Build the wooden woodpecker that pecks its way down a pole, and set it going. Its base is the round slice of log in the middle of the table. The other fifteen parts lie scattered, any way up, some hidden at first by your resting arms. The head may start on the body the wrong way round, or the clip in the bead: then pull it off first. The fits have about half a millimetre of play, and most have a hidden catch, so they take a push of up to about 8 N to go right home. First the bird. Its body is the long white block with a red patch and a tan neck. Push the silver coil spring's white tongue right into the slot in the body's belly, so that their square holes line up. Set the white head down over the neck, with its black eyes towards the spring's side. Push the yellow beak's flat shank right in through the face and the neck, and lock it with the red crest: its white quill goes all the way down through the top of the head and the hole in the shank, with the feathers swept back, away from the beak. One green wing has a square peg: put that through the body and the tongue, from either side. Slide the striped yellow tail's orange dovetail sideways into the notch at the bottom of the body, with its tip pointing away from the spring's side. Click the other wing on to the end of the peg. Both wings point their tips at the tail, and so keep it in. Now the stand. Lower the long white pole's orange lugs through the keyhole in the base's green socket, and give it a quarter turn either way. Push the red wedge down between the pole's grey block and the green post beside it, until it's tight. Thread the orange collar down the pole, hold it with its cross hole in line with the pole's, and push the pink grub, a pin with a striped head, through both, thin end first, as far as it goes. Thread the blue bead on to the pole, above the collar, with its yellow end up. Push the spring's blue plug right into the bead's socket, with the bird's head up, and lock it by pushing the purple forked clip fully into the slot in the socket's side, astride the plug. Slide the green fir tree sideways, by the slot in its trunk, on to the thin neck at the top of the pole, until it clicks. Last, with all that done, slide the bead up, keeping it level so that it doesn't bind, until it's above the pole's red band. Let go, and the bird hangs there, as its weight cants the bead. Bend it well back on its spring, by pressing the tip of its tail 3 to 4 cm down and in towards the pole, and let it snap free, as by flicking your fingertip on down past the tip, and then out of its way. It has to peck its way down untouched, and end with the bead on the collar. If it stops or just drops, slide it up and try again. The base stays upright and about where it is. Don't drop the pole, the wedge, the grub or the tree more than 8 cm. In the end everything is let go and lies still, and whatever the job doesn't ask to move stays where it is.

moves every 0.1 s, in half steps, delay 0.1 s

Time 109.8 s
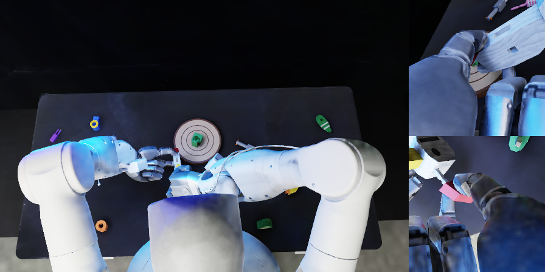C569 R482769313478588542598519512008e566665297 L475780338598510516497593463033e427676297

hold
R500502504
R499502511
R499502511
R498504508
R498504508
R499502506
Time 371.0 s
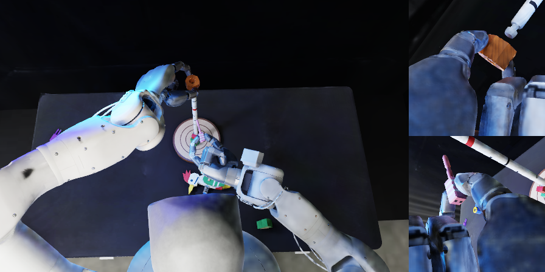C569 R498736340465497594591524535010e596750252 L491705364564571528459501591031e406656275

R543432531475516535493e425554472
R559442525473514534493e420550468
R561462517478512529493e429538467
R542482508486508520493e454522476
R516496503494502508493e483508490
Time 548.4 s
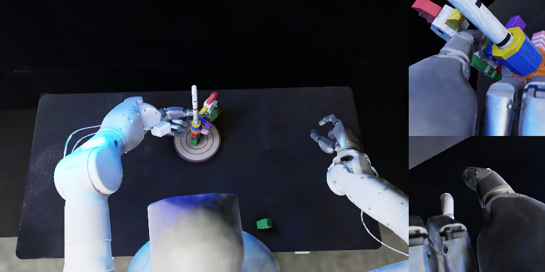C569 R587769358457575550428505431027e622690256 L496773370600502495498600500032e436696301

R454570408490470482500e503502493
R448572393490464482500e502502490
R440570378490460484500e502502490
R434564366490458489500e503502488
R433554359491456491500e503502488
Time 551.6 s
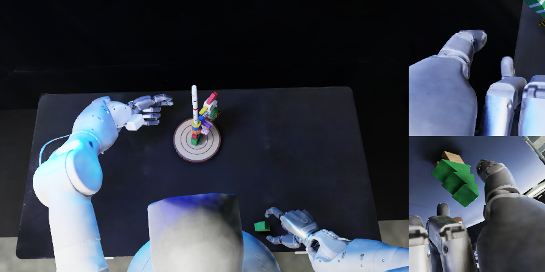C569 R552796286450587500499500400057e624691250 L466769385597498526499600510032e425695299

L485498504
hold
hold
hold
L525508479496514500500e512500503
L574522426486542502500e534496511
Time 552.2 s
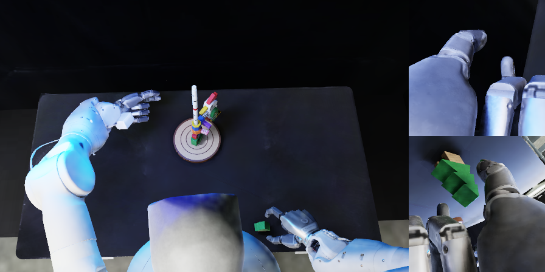C569 R552796286450587500499500400057e624691250 L461768386596498529499599511032e422695298

L597532388479560503500e551492514
L569524406483548503500e543494511
L527508460495520502500e520496505
L505500494
hold
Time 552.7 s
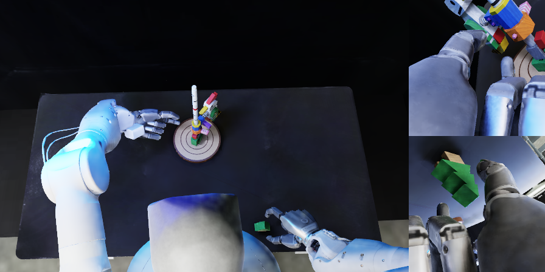C569 R552796286450587500499500400057e624691250 L476773368600501496499600500032e430694300

hold
hold
R495508502500498500479
R490514502500496500479
R491516500499498502494
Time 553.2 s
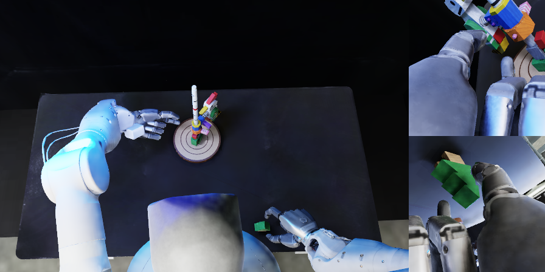C569 R551797286450587500500500400042e624693249 L476773368600501496499600500032e430694300

R491516500498498499500e501522494
R495510497e498510504
R496510500500498500500
R495512502
R495510502498496499500
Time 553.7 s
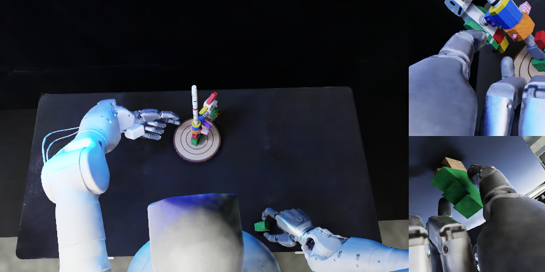C569 R549800286450587499502500400037e624697249 L476773368600501496499600500032e430694300

R495510502
R493508501
R496508500500498500500e499510502
R497508501e502510496
R498506499
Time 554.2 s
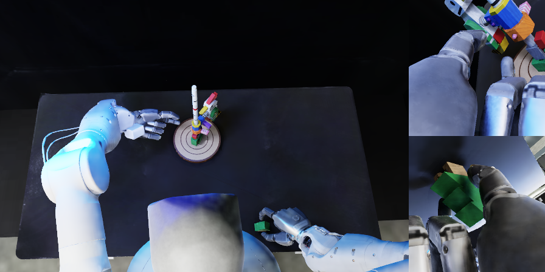C569 R547803287451587497505499400037e623698254 L476773368600501496499600500032e430694300

R497504501
R499506502
R499508502
R497508501
R498506499e501510494
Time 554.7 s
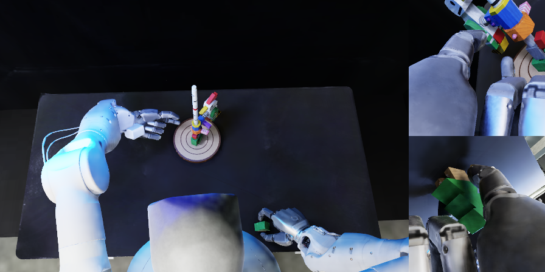C569 R547804287451587497505499400037e622699256 L476773368600501496499600500032e430694300

R500506500e502510490
R500506500
R498506499
R498508499
R499506502
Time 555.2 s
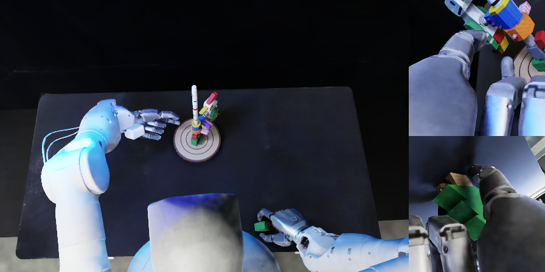C569 R546806287451587497505499400037e622701256 L476773368600501496499600500032e430694300

Re502506490
R500500500
R500500500
hold
hold
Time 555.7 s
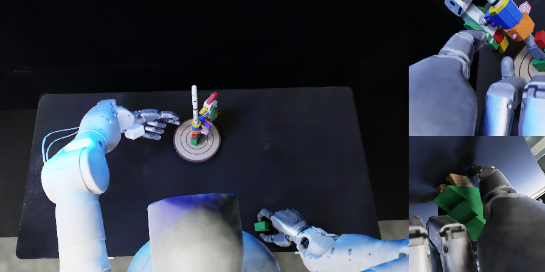C569 R547806286451587497505499400037e622701256 L476773368600501496499600500032e430694300

hold
hold
R500500500500500500463
R500500500500500500463
R500500500500500500482
R500500500500500500482
R500500500500500500482
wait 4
R500488500
R500476500
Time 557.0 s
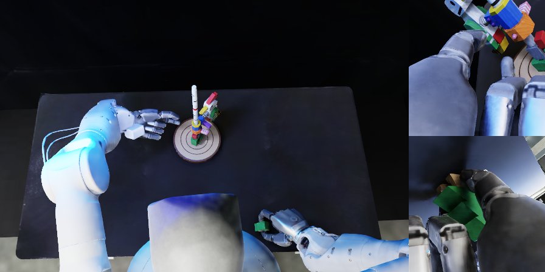C569 R546805286451587497505499400021e622701254 L476773368600501496499600500032e430694300

R502472501
R502472501
R502474501
R499486502
R499496502
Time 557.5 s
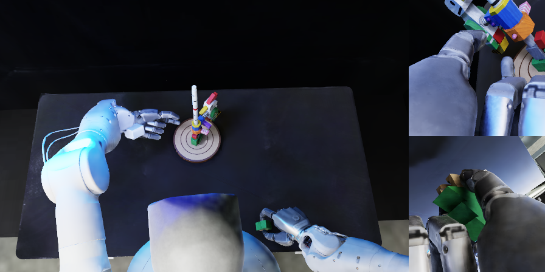C569 R546799286451587497505499400021e625699243 L476773368600501496499600500032e430694300

hold
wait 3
R501490507 L502494496497500497509
R502482514 L503490495496498494509
R501478516 L503488495499496493500
R501476516 L503488493500496491500
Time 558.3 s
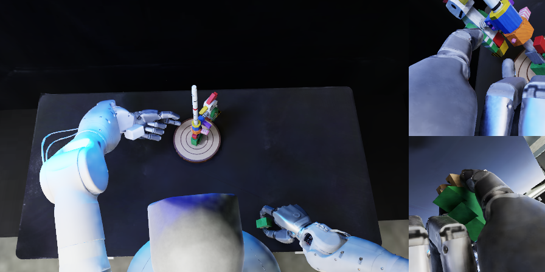C569 R547796288451587497505499400021e626699239 L477772367600498496501600499040e430693300

R501476518 L503488493500498491500
R501478518 L503488495499498493500
R501478516 L503488495497496492500
R499484511 L502490496499496493500
R499488513 L502490496500498496500
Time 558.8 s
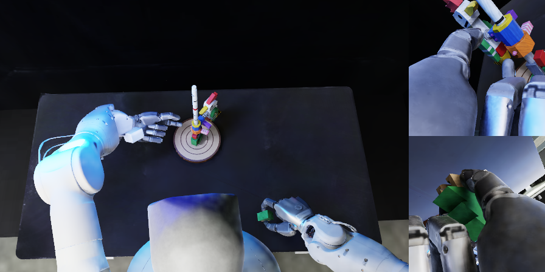C569 R547790293451587497505499400021e626700232 L478769365600491499509600497040e428691299

R498486519 L503488493499498493500
R496482522 L503488493499496493500
R496482522 L503488493499496493500
R497484521 L503488493499498493500
R497484521 L503488493499498493500
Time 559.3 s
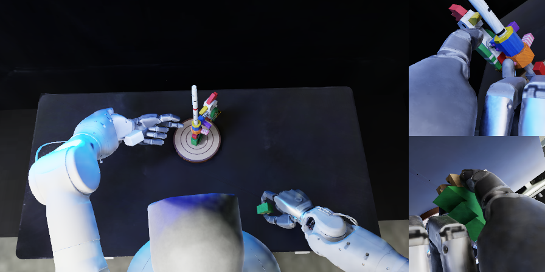C569 R546786298451587497505499400021e626700233 L478767363599485501515599496040e426689299

R496484522 L503488493499496493500e481496493
R496484522 L503488493499496493500e479498493
R496484522 L502488492499496493500
R496484522 L502488490499498493500
R496484522 L504486491499498493500
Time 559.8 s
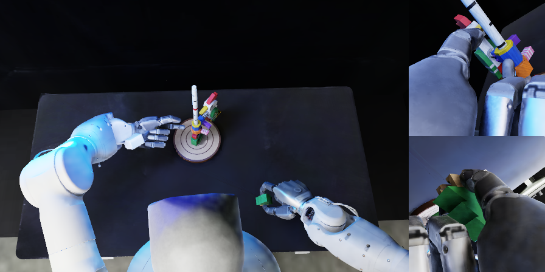C569 R545781304451587497505499400021e626699236 L480764360598479504522598495040e422688297

R494484522 L503486493499498493500
R494484522 L503488493499496493500
R496484522 L504488491499496493500
R496484522500498500490 L502488492499498493500e477502492
R494484522 L502488492500498491500e476504491
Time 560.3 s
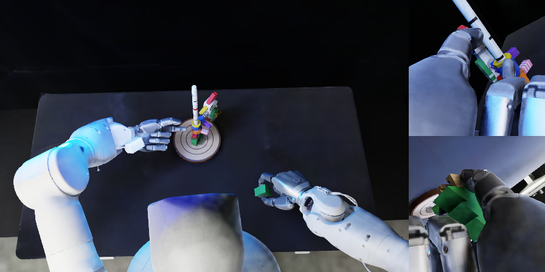C569 R544777310451587497505499400021e626697240 L481760357596472507528596495040e420686296

R493484521 L502490490497496492500
R494484522 L504488491497496492500
R494484522 L503486495499496493500
R493484521 L503486493499498493500
R493484521 L503488493499498493500
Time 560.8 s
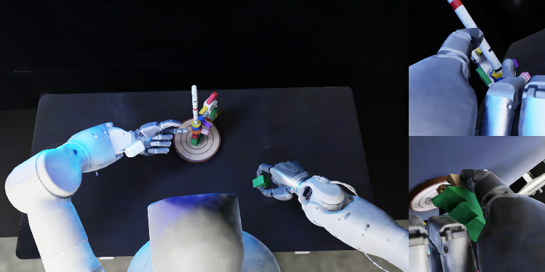C569 R542772315450587496506499400021e625695245 L482758355593466510535593494040e416686295

R494484522 L503488493499496493500e478504490
R494484522 L504486491499496493500e476504489
R494484522 L502490492499496493500
R493484521 L503488493499498493500
R493484521 L503488493499498493500
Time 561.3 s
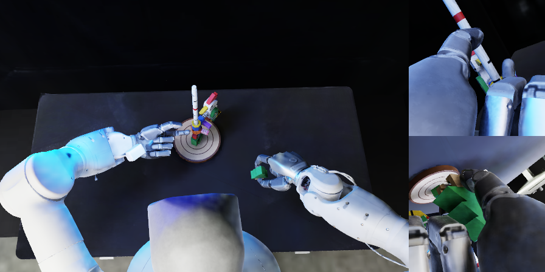C569 R540768321450587496506499400021e624693250 L483754352591460512541591494040e412686293

R493484521 L503488493499496493500
R493484521 L503488493499496493500
R493484521 L503488495499498493500e481508489
R492484523 L503488495499498493500e479510488
R492484523 L502490492497496492500
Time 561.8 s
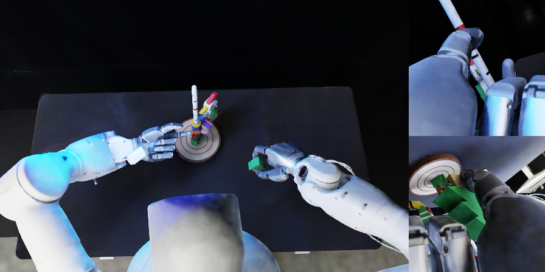C569 R538764327450587496506499400021e622691254 L484751350587454515547588494040e410686291

R493484521 L503490493497496492500
R493484521 L503490493499498493500
R491484520 L503488495499498493500
R491484520 L503488495499496493500
R491484520 L504490495499496493500e484510491
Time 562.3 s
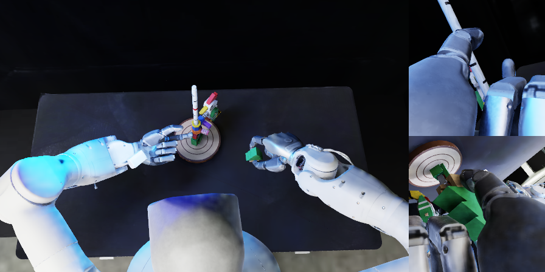C569 R536759332450587496506499400021e621688259 L485749348584448518553584493040e407687290

R491484520 L504490495499498493500e483512490
R493484521 L502492492499498493500
R493484521 L503490493499498493500
R491484520 L503490495499498493500
R489484519 L502490496497496492500
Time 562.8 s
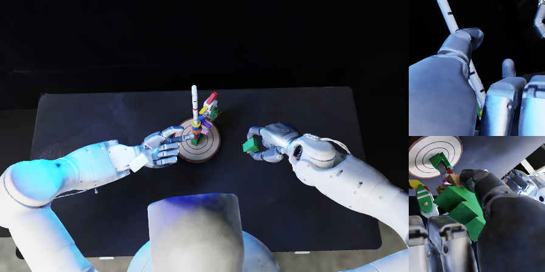C569 R534755338451587496505499400021e618686263 L486746346580443520559580494040e405689288

R488484521 L503490497497496492500
R490484522 L503490497499498493500
R489484519 L503490497499498493500e484514491
R489484519 L503490497499496493500e483516488
R491484520 L502494496499496493500
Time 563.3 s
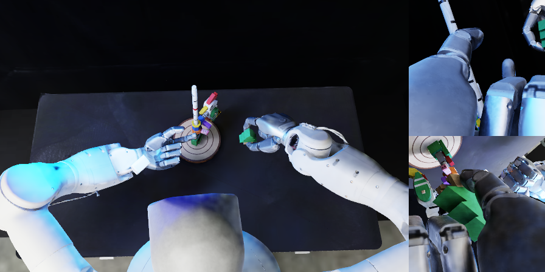C569 R531750343451587496506499400021e616683268 L487743345575438523565576494040e403690287

R489484519 L502492496499498493500
R489484519 L502490496499498493500
R489484519502498501490 L503492499497496492500
R489484519 L503492499497496492500
R487484518 L503492499499498493500
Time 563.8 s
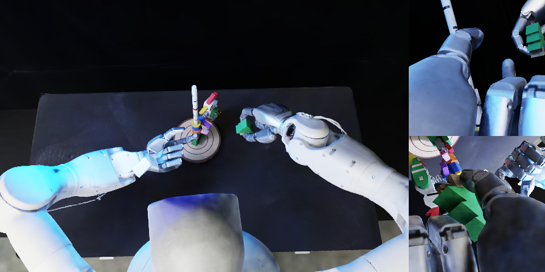C569 R528746349450587497506500400021e613681272 L488741344570433526570571495040e402692286

R487484518 L503492499499498493500e489516491
R487484518 L503492499499496493500e487518490
R487484518 L501494498498496495500
R487484518 L503492499499498493500
R487484518 L502492501497498492500
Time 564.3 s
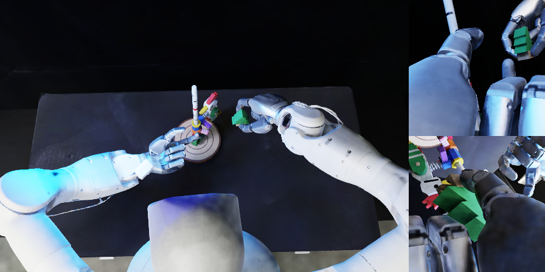C569 R525742354450587497506500400021e609679276 L489739343565429528575566496040e400695285

R487484518 L504494502497496492500
R487484518 L504494502499498493500
R486484516 L504494502499498493500e493518492
R486482516 L502492501499498493500e489520491
R487482518e481484513 L500494500498498495500
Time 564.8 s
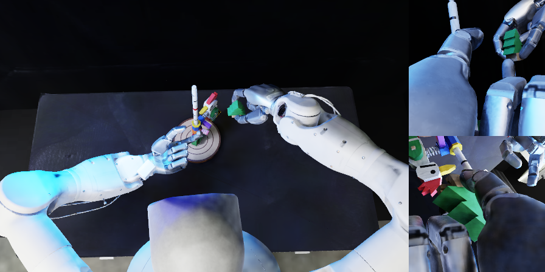C569 R521737359450587497506500400021e606677279 L490737343559425531579561496040e400698285

R485484517 L502494501499496493500
R485484517 L503494503497496492500
R485484517 L504494502497498492500
R485484517 L504494502499498493500e496518494
R484484515 L503496503499498493500e494522493
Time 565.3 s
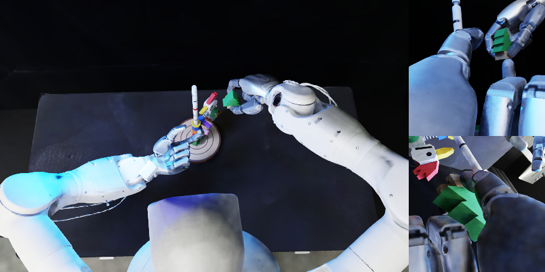C569 R518733364450587497506500400021e601674283 L490736344553422534583555497040e400700285

R484484515 L500496504499498493500
R484484517 L500494504499496493500
R484484517 L503496503499496493500
R484486515 L503496503497498492500
R484486515 L502494505497498492500e496518494
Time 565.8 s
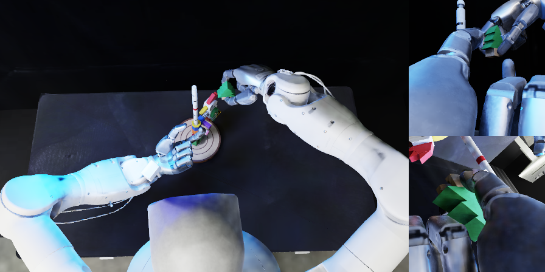C569 R514728369450587497506500400021e597673286 L491734345546419536587549499040e400704284

R484484517 L503494503499498493500e495522491
R483484514 L500498504498498495500
R481484513 L501496507498498495500
R483484514 L502496505499498493500
R483486514 L502496505499496493500
